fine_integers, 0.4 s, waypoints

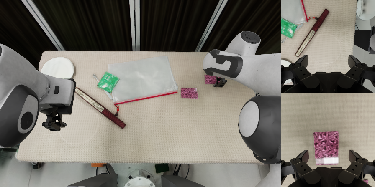R 603 -390 32, -1 -1 -100, -100 3 1, 85. L 333 251 298, 0 -3 -100, -100 -1 0, 85. Camera 184 -1 864, 36 0 -93, 2 -100 0
60260,-38979,3230,21838,-22403,69,8499,33276,25056,29823,22153,-21947,290,8495

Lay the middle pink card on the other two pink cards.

60799,-39177,1569,22194,-22289,42,8492,33277,25058,29824,22154,-21946,290,8500
